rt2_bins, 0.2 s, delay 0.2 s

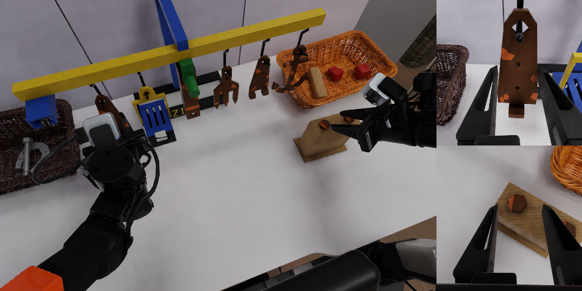R 293 -302 159, 68 36 -64, 46 -89 -1, 40. L 423 145 212, 99 4 -16, 4 -100 -1, 37. Camera 89 50 655, 43 -16 -89, -34 -94 0

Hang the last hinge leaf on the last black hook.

0 128 128 128 128 128 128 147 128 128 129 128 128 128 118
